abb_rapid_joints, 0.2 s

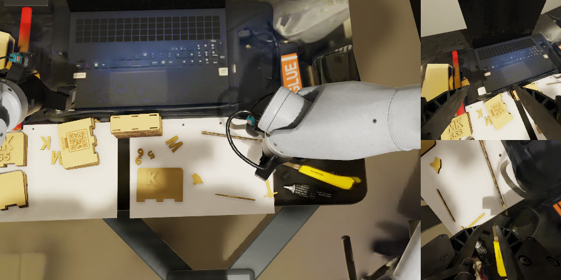R joints 15 -61 -56 -107 109 38 -11, 331 -133 54, 0 1 -100, 83 -55 0, 26. L joints 69 -16 -59 -112 -90 52 19, 449 284 183, 52 -18 -83, -29 -96 2, 83. Camera 104 2 1092, 25 -1 -97, -3 -100 0
T_ROB_R: MoveAbsJ [15.4,-61.3,-56.2,-106.5,109.1,38.4,-10.8], vmax, fine, tool0;
T_ROB_R: g_MoveTo 25.9;
T_ROB_L: MoveAbsJ [68.7,-15.7,-59.1,-111.7,-90.2,51.9,18.8], vmax, fine, tool0;
T_ROB_L: g_MoveTo 82.6;

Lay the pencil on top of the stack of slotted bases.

T_ROB_R: MoveAbsJ [14.3,-67.4,-54.8,-100.1,101.0,40.2,-1.4], vmax, fine, tool0;
T_ROB_R: g_MoveTo 20.2;
